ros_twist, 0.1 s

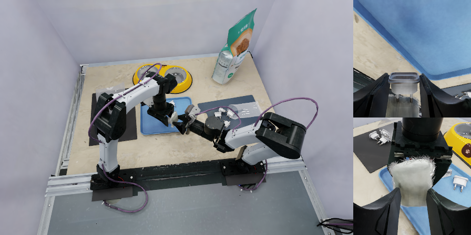R 213 -10 143, 59 80 -2, 80 -59 1, 34. L 245 26 88, -12 2 -99, 82 -56 -11, 38. Camera -190 12 889, 49 -3 -87, -10 -99 -2

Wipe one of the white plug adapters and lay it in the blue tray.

right_twist: {linear: {x: 0.000, y: 0.001, z: 0.005}, angular: {x: 0.00, y: 0.00, z: 0.00}}
right_gripper: {position: 0.000}
left_twist: {linear: {x: 0.015, y: -0.005, z: 0.175}, angular: {x: -0.36, y: -0.43, z: -0.02}}
left_gripper: {position: 0.000}
